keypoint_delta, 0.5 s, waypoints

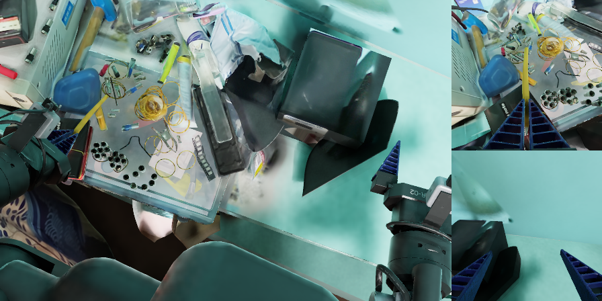R 331 891 187, 25 26 93, 96 1 -27, 103. L -269 955 237, 42 71 57, 77 5 -63, 8. Camera 1084, 0 98 21, 100 0 0

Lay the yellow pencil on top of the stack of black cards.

L472496485489509494501511484
